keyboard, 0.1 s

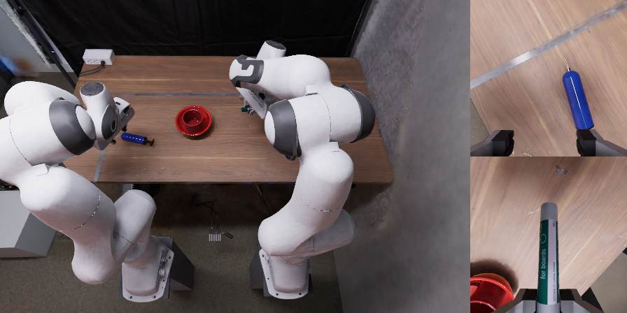R 72 914 701, -26 94 -21, 53 -4 -85, 17. L -445 971 610, -5 100 3, 48 0 88, 53. Camera 1112, 2 88 47, 100 -2 0

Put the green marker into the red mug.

R> a28 w2 k2 q1 j4 x14
